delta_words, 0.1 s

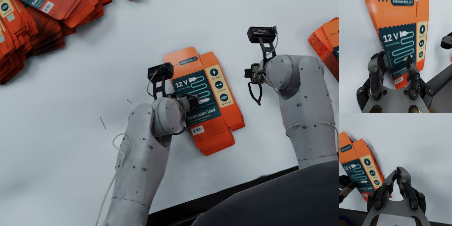R 236 1025 379, -21 92 33, 98 19 8, 0. L 51 1037 302, 34 83 44, 89 -44 13, 54. Camera 1063, 0 97 25, 100 0 0

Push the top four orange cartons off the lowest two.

R left 1 down 3 tipaway 0 open 1 L left 6 up 10 near 2 tipaway 0 open 1
